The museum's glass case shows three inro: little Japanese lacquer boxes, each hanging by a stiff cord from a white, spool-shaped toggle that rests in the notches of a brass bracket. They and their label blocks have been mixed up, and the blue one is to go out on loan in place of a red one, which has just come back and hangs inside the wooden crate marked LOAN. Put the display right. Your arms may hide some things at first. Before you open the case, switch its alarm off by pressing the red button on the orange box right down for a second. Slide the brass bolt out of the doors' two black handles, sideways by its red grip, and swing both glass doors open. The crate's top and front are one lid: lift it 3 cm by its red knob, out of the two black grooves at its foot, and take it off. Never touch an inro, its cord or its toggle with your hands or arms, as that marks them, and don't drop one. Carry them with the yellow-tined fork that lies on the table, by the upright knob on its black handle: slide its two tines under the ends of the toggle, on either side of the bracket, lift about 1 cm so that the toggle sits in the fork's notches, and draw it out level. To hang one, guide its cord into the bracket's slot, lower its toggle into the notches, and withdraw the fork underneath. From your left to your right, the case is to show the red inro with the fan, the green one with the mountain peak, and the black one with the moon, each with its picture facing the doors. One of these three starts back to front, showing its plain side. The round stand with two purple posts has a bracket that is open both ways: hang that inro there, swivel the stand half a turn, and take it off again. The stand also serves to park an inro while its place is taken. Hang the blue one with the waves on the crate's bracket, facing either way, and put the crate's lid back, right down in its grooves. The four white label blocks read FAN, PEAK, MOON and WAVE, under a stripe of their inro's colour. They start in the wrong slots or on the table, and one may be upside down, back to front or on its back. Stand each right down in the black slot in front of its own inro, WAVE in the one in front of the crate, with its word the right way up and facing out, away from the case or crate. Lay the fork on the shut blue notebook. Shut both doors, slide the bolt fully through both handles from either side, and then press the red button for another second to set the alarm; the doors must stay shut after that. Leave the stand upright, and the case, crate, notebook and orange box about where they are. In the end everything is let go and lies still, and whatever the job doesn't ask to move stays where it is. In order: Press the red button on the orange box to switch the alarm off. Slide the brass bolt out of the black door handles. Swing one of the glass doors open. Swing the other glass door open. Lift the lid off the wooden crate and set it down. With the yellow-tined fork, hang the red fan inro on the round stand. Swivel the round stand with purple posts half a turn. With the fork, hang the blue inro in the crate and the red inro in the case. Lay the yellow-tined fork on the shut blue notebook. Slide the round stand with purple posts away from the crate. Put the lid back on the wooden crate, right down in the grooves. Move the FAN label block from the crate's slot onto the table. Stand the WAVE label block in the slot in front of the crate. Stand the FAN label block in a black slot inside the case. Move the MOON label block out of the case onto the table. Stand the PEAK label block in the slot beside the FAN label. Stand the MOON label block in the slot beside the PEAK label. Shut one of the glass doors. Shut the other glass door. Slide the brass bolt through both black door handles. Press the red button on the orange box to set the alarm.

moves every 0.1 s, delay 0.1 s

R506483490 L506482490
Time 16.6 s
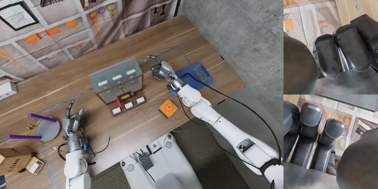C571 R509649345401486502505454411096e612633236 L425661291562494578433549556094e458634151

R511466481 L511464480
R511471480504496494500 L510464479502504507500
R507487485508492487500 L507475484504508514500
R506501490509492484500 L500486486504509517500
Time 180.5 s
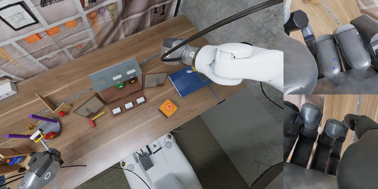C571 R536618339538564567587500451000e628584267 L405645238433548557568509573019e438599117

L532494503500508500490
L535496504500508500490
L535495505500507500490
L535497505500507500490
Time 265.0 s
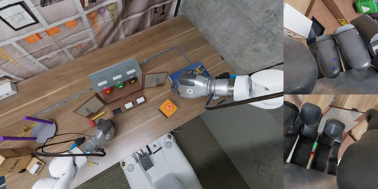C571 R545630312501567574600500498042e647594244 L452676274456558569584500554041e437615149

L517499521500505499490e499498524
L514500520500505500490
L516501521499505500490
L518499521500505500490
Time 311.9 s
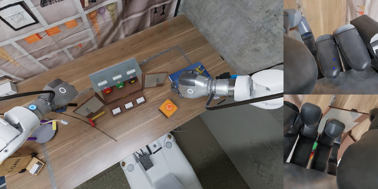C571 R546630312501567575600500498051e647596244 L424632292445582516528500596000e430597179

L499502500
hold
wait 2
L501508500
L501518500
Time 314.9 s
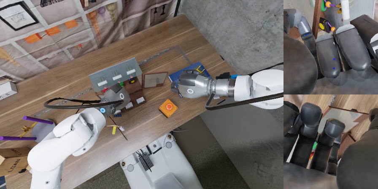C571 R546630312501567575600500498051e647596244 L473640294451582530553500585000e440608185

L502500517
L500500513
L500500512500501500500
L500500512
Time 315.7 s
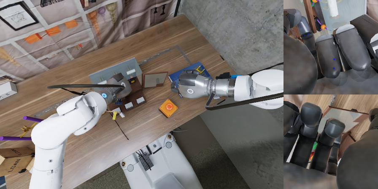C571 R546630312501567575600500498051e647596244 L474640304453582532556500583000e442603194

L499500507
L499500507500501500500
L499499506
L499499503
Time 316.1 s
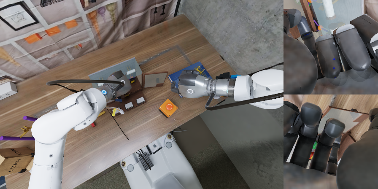C571 R546630312501567575600500498051e647596244 L474640307453582532557500582000e443602196

hold
hold
hold
R492499510495504501462 L505494490
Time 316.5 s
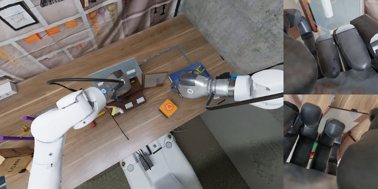C571 R546630312501567575600500498051e646596245 L473640307453582532557500582000e443601196

R485498519489509502462 L510488479
R484497526489511502471 L501485472501500501500
R485497526490510502489e473501530 L488485470
R487498518492507502500e476509522 L485488477501498502500
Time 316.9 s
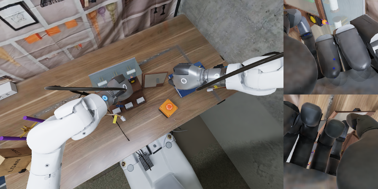C571 R541630319507576564599502487000e642591252 L475636299452582532557501582000e441603192

R485496515492505502500 L483489479502498502500
R486497516492506502500 L482489475502499502500
R486497518492507502500 L477488474502498503500
R485497517491507503500 L477487474502498503500
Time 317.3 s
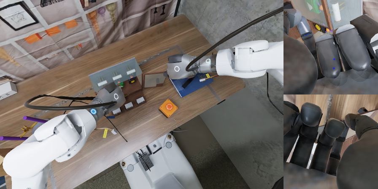C571 R536630325511583554597502477000e632593260 L467632289449580533555501583000e435603182

R485496517491508503500 L478487473502498502500
R486496518492508502500 L477488474502498502500
R486497517491507502500 L478488474502498502500
R485497517491507502500 L478488473501498503500
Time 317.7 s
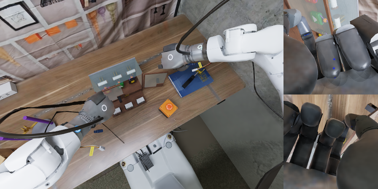C571 R531629331513590542595501467000e623593266 L459627279446577533553501585000e430601172

R486497518492508502500 L478488474501498503500
R490505511495505502500 L477487474502498503500
R495513505497502501500 L477487472502498503500
R499518503 L479488473502498502500
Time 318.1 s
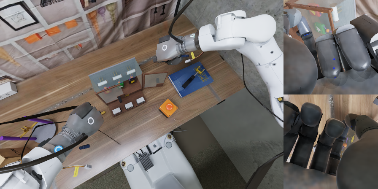C571 R527630336514593533592500460000e616593270 L450622269442575533551501586000e427598160

R499513501 L478488474502498502500
R500506499 L477488473501498503500
L478487473501498503500
L478487473502499503500
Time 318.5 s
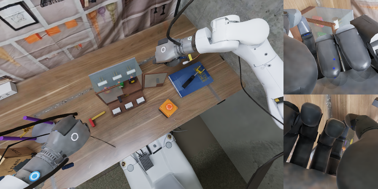C571 R527634337514594532591500459000e615594270 L441618259439572533549501587000e425593148

L478488473502499503500
L479488475501498502500
L487491484
L488493487501498501500
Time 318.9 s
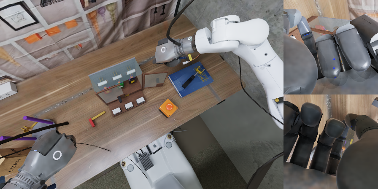C571 R527634337514594532591500459000e615594270 L434613249437570533547501588000e426590137

L489495487501499501500
L490494487501499501500
L492495490
L493496492501499501500
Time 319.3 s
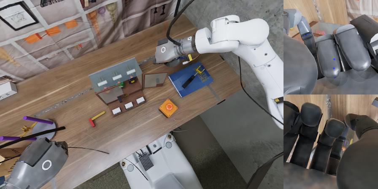C571 R527634337514594532591500459000e615594270 L430611245435568533546500589000e427591134

L494497493
L495497493
L495497493
L495497494
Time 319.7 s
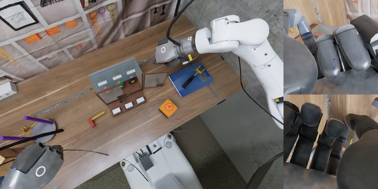C571 R527634337514594532591500459000e615594270 L428610242434568534546500589000e428591132

L496498495500499501500
L498499497
Le501496495
Le500496496
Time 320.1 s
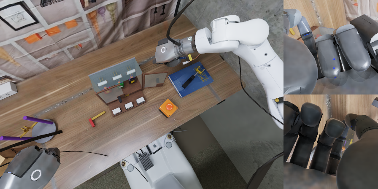C571 R527634337514594532591500459000e615594270 L426610241434567533545500589000e428591131

hold
hold
hold
R500510500
R500519500
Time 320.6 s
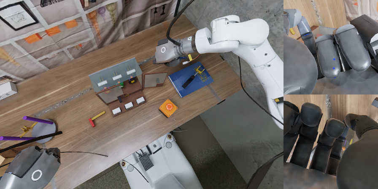C571 R526634337514594532591500460000e616594270 L427610240434567533545500589000e429591130

R501521493
R501516487
R502507480500499501500
R504502476500498501500
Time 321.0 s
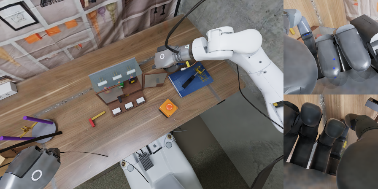C571 R527640333514594532592500460000e618597267 L427610240434567533545501589000e429591130

R503502471499497500500
R502502470500497499500
R497502467500497499500
R492502464500495500500
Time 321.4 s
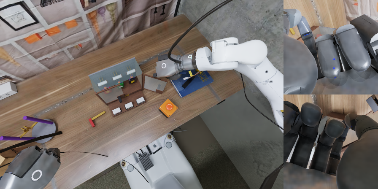C571 R527641322512594532593500464000e624599264 L427610240434567533545501589000e429591130

R491501469500495500500
R486501472500495500500
R480500472500495500500
R478500474499495500500
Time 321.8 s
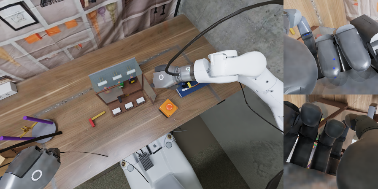C571 R523641311511594533595500470000e625601262 L427610240434567533545501589000e429591130

R474501478499495500500
R468500482500495500500
R469499485500495500500
R467498490500495501500
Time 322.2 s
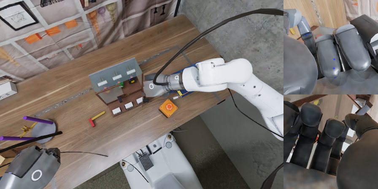C571 R512641302509594533597500476000e619604263 L427610240434567533545501589000e429591130

R465498496500495500500e472498513
R472499498500496500500e478495511
R475499502500497500500
R476499507500498500500
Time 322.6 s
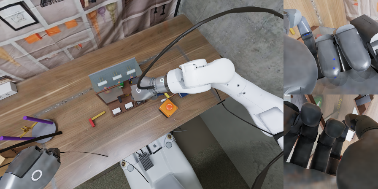C571 R501641300506594534598500482000e609604267 L427610240434567533545501589000e429591130

R473499510500497500500
R474498512500497500500
R476498514500497500500
R480498514501497500500
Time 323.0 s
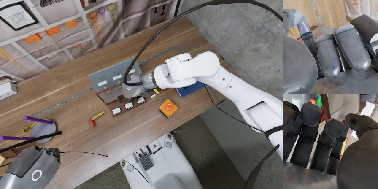C571 R491641303505594534599500486000e600602270 L427610240434567533545501589000e429591130

R486498511
R489498509
R491498509500499500500
R493499507
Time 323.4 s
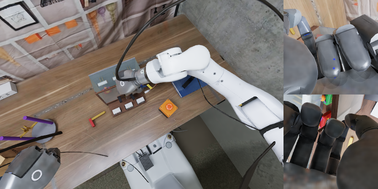C571 R486641307504594534599500489000e593600272 L427610240434567533545501589000e429591130

R495499507
R495499507
R496498507500499500500
R496498507
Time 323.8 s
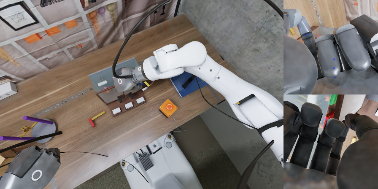C571 R484641309504594534599500490000e591598273 L427610240434567533545501589000e429591130

R495499508
R495499507
R497499504
R499499502
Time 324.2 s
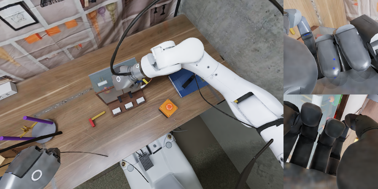C571 R483641311504594534600500490000e589597274 L427610240434567533545501589000e429591130

hold
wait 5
R503495492 L502514504500503500500
R507491484 L505528509500506501500
R508490481 L509534510499508500500
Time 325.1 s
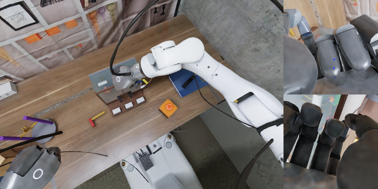C571 R483640310504594534600499490000e589597274 L426612241433566535547501588000e429593131

R517492491501500500500 L510533511499508499534e504513505
R525493499503501500500 L508533512500508499534e504511503
R528494503504503500500 L508533509499507500522
R531495504504503499500 L510535509499507499500
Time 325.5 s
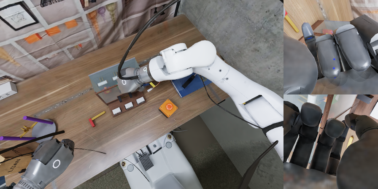C571 R490637307504593537599500489000e597598273 L428625246436565541556502583030e431600134

R534496507505503499500 L510535511499508499500
R534496510505503499500 L510532511499508499500e502505501
R535496509505503499500 L511531511499508500500e498495495
R536496509505504499500 L508534509499507501500
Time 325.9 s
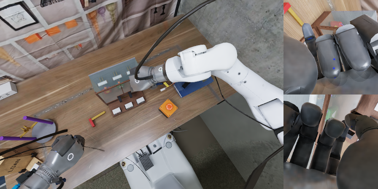C571 R503635310507590543599499486000e608598271 L430638251440565547563503577032e433606137

R535496508505504499500 L513536508499507499500
R535496508505503500500 L513535509499508499500e496492498
R536495509505503500500 L510536510499508499500e493487500
R536496510505503499500 L507537508498507500500
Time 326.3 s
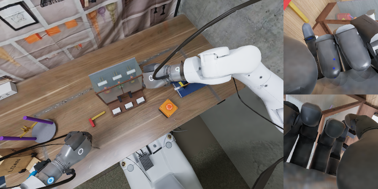C571 R516633314509587549598500481000e619597267 L433650255444564553571503570032e433606137

R535496510506503498500 L509537508498507500500
R535496509506503498500 L509534510499507500500
R533496508505503499500 L509532509499506499500
R522498505503503499500 L507521506499504499500
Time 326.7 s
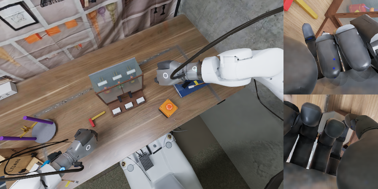C571 R529631318512583555597500478000e630593262 L435663259449564557577505563032e432606139

R510500502 L505517505499503500500
R502501499 L504516506500503500500
L505517505499503499500
L504514504499503499500e498499506
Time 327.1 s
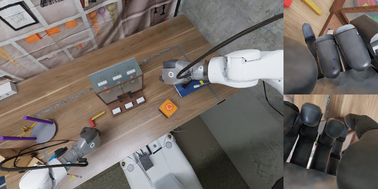C571 R533631319514582556597500476000e634591260 L437670261451564559580506560032e432607142

L502510504e498498505
L501509502500502501500
L501509501
L502508502500502500500
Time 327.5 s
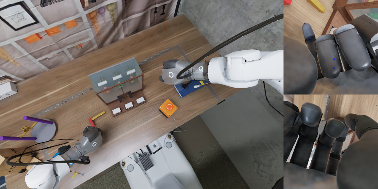C571 R533631319514582556597500476000e634591260 L438674262453564561582506557032e432607144

L501508503
L502507503
L501504501
hold
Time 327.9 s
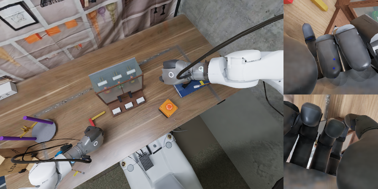C571 R533631319514582556597500476000e634591260 L438677263454564561583506556032e432608145

hold
hold
L496509507
L491517513499501500500
L491522514
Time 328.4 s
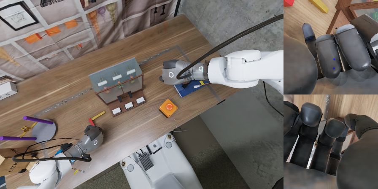C571 R533631319514582556597500476000e634591260 L437679264454564562583506556032e433609146

L491520513
L495513508
L496510507
L495508508
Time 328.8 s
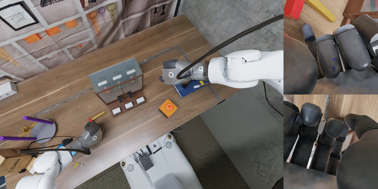C571 R533631319514582556597500476000e634591260 L434685269454565561583507555032e434611152

L496507506
L497506505
L497506505
L497505505
